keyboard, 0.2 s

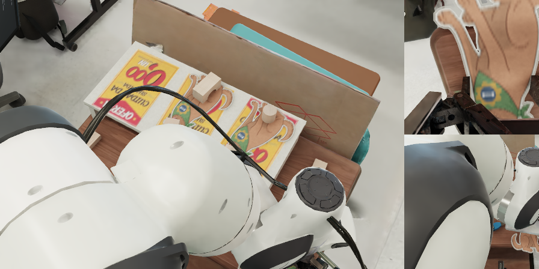R 163 954 282, 1 100 1, -73 0 68, 65. Camera 962, 0 86 51, 100 0 0

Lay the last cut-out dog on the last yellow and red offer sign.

> a1 r27 s1 x14
